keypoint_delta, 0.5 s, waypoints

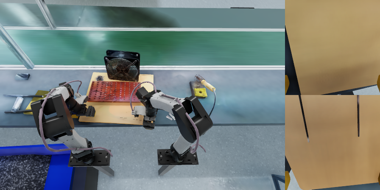R 62 854 375, 3 100 4, 15 -4 99, 94. L -323 847 383, 21 98 -3, 98 -21 -4, 94. Camera 872, 2 85 53, 100 -2 0

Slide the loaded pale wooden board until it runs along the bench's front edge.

R499499505501502504501497504 L508500501504497502505501502
